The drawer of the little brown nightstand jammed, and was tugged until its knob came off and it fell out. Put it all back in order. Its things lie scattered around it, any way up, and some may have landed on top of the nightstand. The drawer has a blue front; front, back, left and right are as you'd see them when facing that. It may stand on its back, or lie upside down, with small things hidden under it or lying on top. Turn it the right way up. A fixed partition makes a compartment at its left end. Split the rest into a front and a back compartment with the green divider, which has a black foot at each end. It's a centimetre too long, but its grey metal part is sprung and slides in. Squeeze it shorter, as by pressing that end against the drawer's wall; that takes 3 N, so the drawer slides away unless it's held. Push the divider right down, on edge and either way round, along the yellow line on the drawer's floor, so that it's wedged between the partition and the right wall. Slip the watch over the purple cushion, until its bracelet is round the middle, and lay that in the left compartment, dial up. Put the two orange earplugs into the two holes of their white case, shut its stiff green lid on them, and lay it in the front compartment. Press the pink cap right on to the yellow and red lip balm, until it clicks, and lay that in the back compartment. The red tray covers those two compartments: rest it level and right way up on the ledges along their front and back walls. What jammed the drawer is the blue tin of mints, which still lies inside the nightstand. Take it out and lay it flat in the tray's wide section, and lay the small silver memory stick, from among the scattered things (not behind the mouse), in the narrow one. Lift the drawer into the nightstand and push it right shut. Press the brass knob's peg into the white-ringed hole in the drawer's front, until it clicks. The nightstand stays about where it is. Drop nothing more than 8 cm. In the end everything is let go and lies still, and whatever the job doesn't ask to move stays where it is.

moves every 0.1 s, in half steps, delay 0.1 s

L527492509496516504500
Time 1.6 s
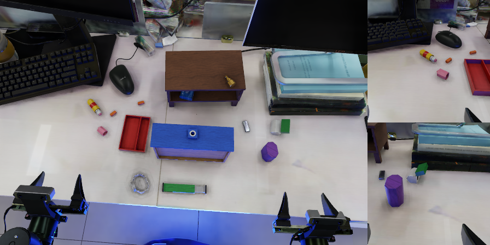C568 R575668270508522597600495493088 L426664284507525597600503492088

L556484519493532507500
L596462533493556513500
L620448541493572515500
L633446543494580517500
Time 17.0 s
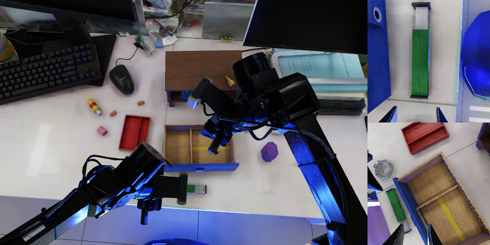C568 R513643304445583508549524584024 L488676276535593509492512401036

hold
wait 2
L508522503
L517544506
L525558510
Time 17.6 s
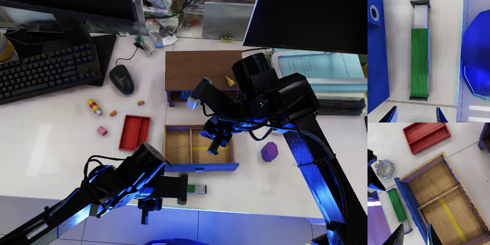C568 R513643303445583507549525584024 L488681276534594508492511401036

L531558511
L525542510504498496500
L519524508504498496500
L513508507
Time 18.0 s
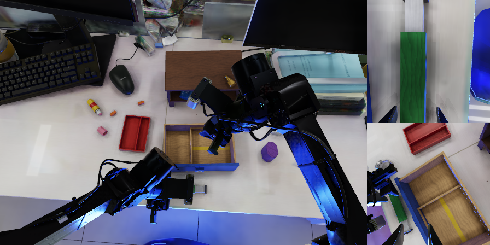C568 R513643303445583507549525584024 L492690277534594508492512401036

L509500505
L504498504502498498465
L504498502502498498465
L504498502502500498479
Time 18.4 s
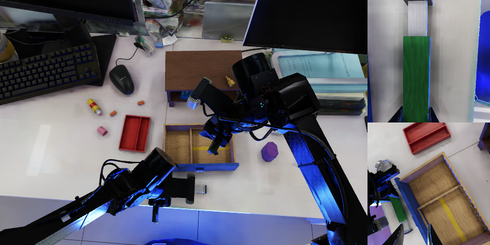C568 R513643303445583507549525584024 L492690277535593509493512401022

L504498502500500498479
L502498502500500498479
hold
hold
hold
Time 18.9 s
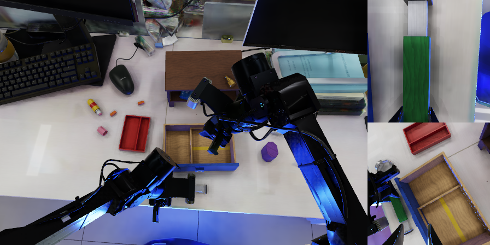C568 R513643303445583507549525584024 L492690277535593509493513401022

hold
R516494502 L502484500
R531486507 L500470500
R512502503 L488442499514506499490
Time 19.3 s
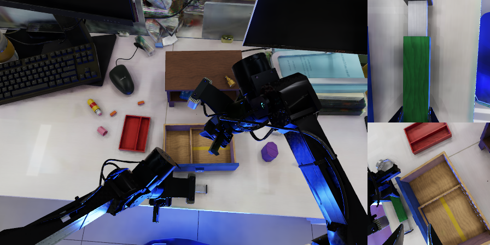C568 R515641303445583508548524584024 L493688277536593509493512401022

R483526496 L476424498528512495490
R476528496 L469414515552522493490
R484514506 L473414529568528493490
R499506508 L487408550577532491490
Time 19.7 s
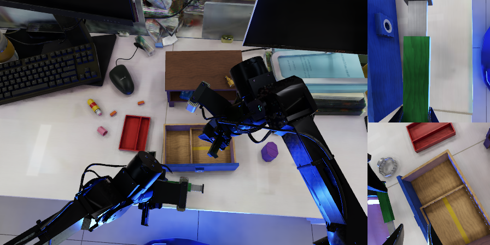C568 R512645302444583506547525585024 L488673279543585529483539410022

R503504508 L500402562579534490490
R505502506 L515406577581534488490
R505502506 L526410586581534488490
R505502506 L543426596581534488490
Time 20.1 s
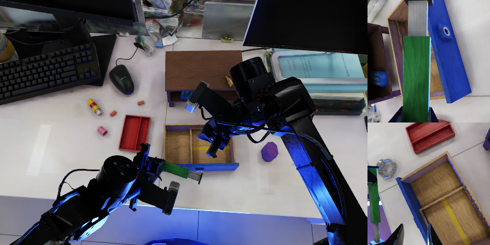C568 R512645302444583506547525585024 L490657291558560554471578444022

R503502506 L558440603581534486490
R502504504 L552466585563526490490
R502502504 L542476564547520491490
L525480534527510493490
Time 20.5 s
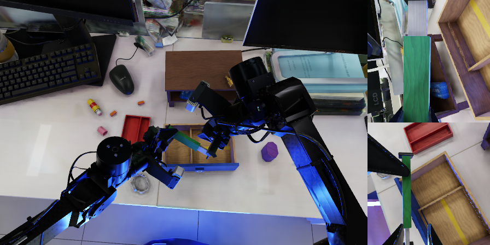C568 R512646303445583507548525584024 L498653308571535561470594482022

L511480515516504494490
L505480508508500497490
L502488504
L500492504
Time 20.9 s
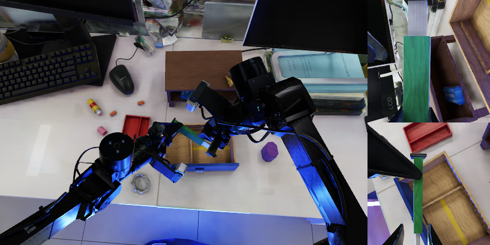C568 R512645303445583507548524584024 L500651309573530561471595488022

L500494504
L500494504
L500496502
hold
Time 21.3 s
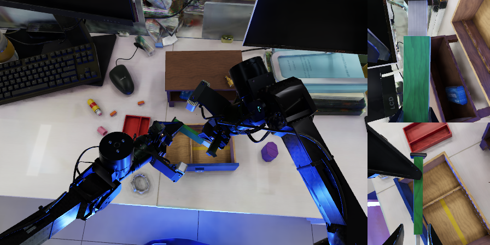C568 R512645303445583507548524584024 L500650309573530561471595488022

hold
hold
hold
R494514499498500502500
R488526499494500505500
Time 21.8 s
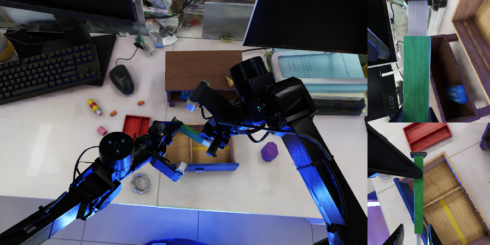C568 R512646303445583507548525584024 L500650309573530562471595488022

R482530502496500504500
R476526502499500506500
R476522502
R480514502
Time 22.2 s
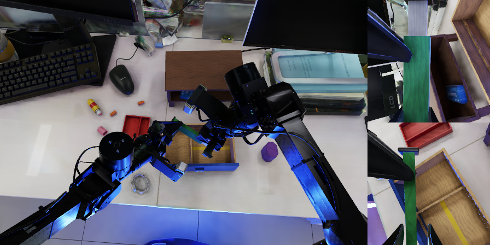C568 R510652303445583506549527583024 L500650310573530562471595488022

R486506501
R492502499
R494500497500498502476
R494500497500498502476
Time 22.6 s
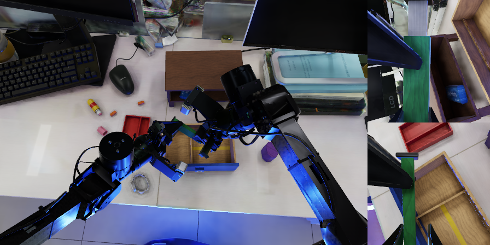C568 R508653303443582505548528583011 L500650310572530562471595488022

R498502502500500500489
R500502502500500500491
R500502502500500500491
R500502500500498500491
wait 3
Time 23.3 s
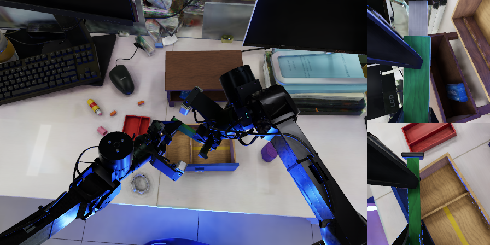C568 R508653303443582505548528583010 L500650310572530562471595488022

hold
L502498500500502500514
L500500500500500500513
L500500500500500500510
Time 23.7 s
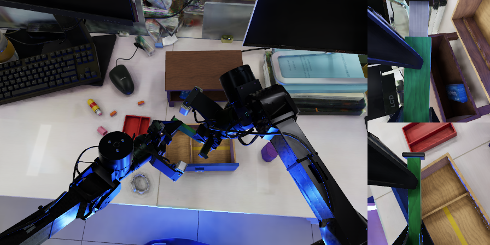C568 R508653304444583505548527584010 L500650309574530561471595489032

R498496498 L496500504
R498496498 L481496490
R500496498 L466490477
R512516501505486493491 L461514472503498534500
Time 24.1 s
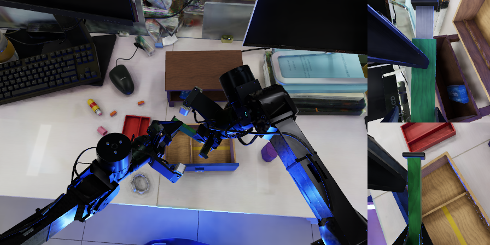C568 R509654303444583505547527584010 L497648307573530562470595490034

R524536504515468485491 L467542471506498564500
R545568508525444471491 L471568475508498588500
R561588510533426463491 L474574480511500593500
R553578507529434465491 L472574485511500595495
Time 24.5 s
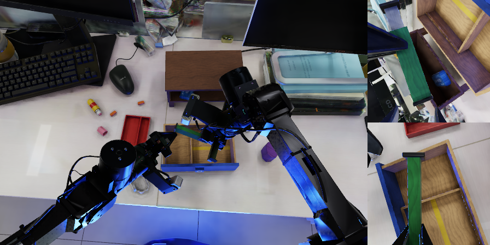C568 R515664305455589501523510597010 L494656302555553564434575495034

R539558506524448474491 L470574485511500597495
R521528506515472487491 L470570483511500597495
R508510503506488495491 L468566483513500597500
R502502502 L469550487509500577500
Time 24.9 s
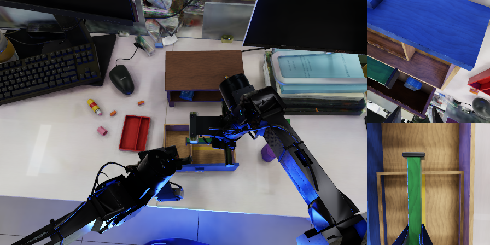C568 R520671305465594501502500600010 L492668299519571568403526500028

L471536491508498560500
L480516496505498534500
L482506500504498518500
L488500501501500510500
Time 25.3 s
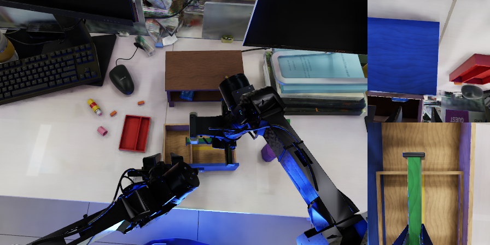C568 R520671305465594501501499600010 L489673298503571570400504501027

L490500501501500508500
L488502501501498508500
L488504501501498508500
L492502501
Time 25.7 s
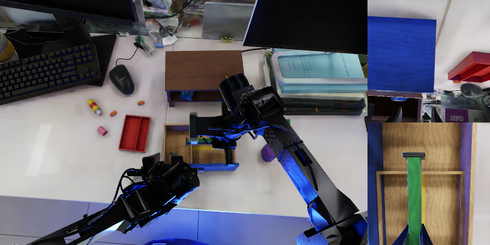C568 R520671305465594501501500600010 L489673298501571570400502501027

L496500500
hold
hold
hold
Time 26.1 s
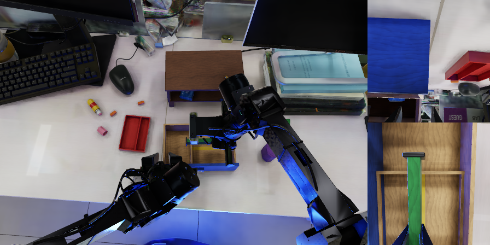C568 R520671305465594501501500600010 L488673298500571571400500500027

hold
R500516500 L499522508
R500526502 L500540516
R500522502 L501536514
R500524504 L506524516
R500530504 L506520518
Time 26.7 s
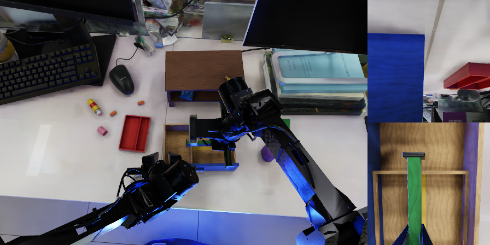C568 R520676305466594500501500600010 L488679301499570571400499500027

R498522504 L505518512
R498510504 L502510504
R498502502 L504504500
R500502502 L504504500500502498473
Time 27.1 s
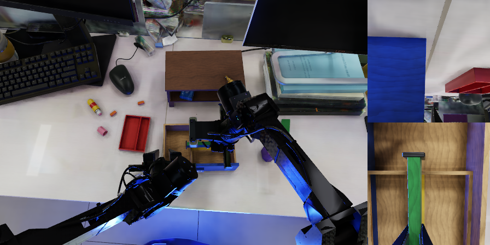C568 R520678305465594500501500600010 L488680302499570571400499500027

L504504498500502498473
L504504498498502498487
L502502498
L502502498
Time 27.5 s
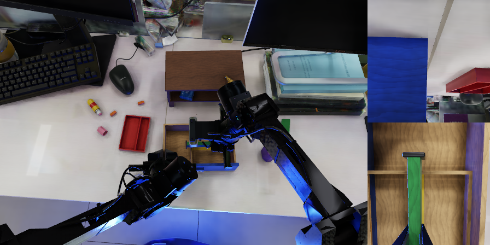C568 R520678305465594501501500600010 L488680303500570571400499500005

L502502498
R508500499
R516500498
R518498500502500500491
R508494501
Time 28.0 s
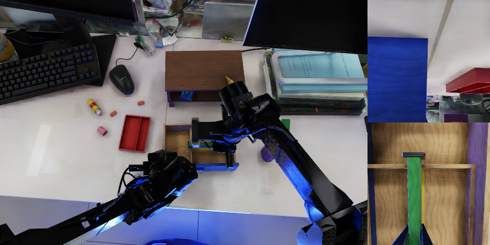C568 R522680305465594500501501600010 L488680303500570571400499500005

R510492501
R516492500
R522494502
R524494502
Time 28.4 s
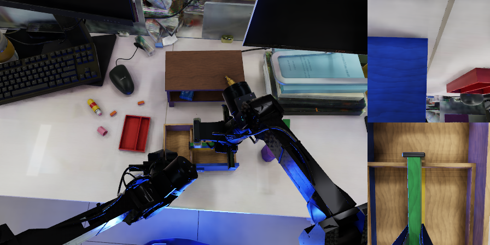C568 R523679305464593500500500600010 L488680302500570571400500501005

R520494502
R516494502501502494491
R516496502501502494491
R516496502501502494491
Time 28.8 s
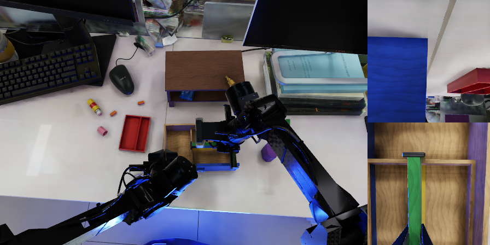C568 R524679305463593500500500600010 L488680302501571571400500501005

R514496503501502494491
R514496503501502494491
R512496503501502494491
R510496503
R506498501
R504500502
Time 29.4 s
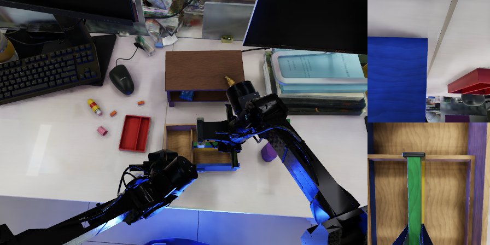C568 R525679305465594500501500600010 L488680302501571571400500501005

hold
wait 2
R502512500
R500522500
R498528502
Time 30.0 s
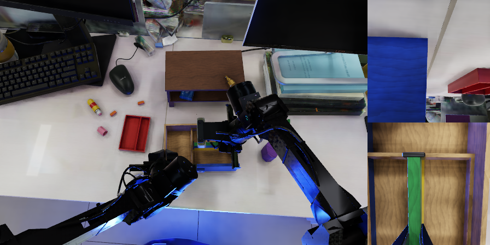C568 R525680305465594501501499600010 L488680302501571571400500501005

R498528500
R498530500
R498528500
R498530500
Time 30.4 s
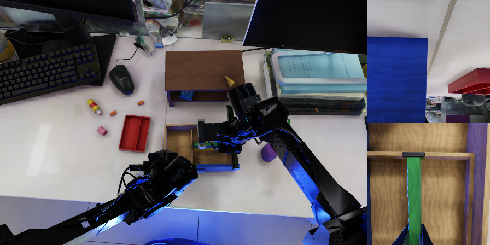C568 R525681305464593502501498600010 L488680302501571571400500501005

R496534498
R496538498
R494538499
R494532499
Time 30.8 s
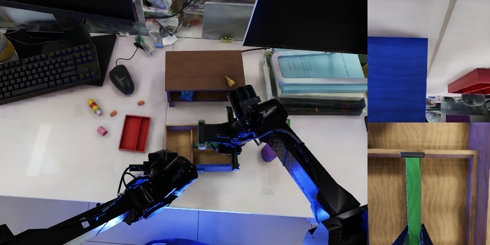C568 R526683305464593502501498600010 L488680302501571571400500501005

R494528499
R494526499
R496524498
R496524498
R494524499
R494524499
R496524498
R502508500
R506494499499500494491
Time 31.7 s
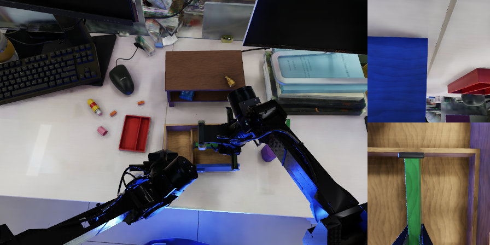C568 R526683305465594502501498600010 L488680302501571571400500501005

R508494497499498492491
R510496497499500492491
R506498499
hold
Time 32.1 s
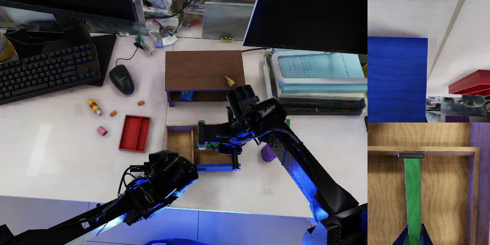C568 R527683305468595502501498600010 L489680302502571571400501501005

hold
hold
hold
R502506500499500486491
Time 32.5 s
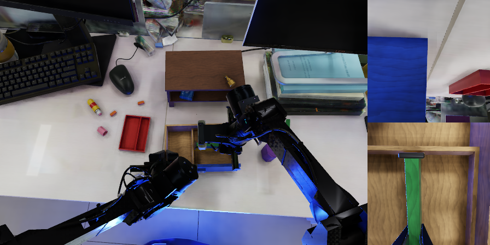C568 R527682305469595502501498600010 L489680302502571570400501501005

R502510500500500476491
R502518498498500476491
R504524496498502480491
R504520498499502488491
